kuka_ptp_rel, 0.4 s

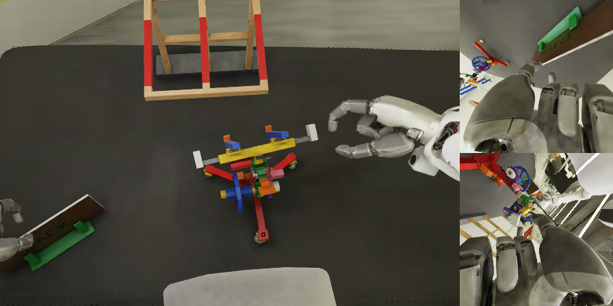R joints 79 -62 3 86 -63 17 31, 462 -147 250, -25 83 -50, -96 -27 3, 29, tips -50 -72 197, -46 -107 197, -28 -73 100, -8 -77 94, 10 -85 84. L joints 58 -116 9 127 -72 2 -20, 302 420 161, 6 -21 -98, 80 60 -8, 27, tips -49 75 194, -48 111 192, -28 77 99, -7 79 94, 11 85 83. Camera 170 35 1015, 32 1 -95, 2 -100 0

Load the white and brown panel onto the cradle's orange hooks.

R: GRIP(31.8)
L: PTP_REL {A1 -0.36, A2 0.93, A3 -1.59, A4 -0.39, A5 -0.83, A6 -2.73, A7 0.62}
L: GRIP(26.0)
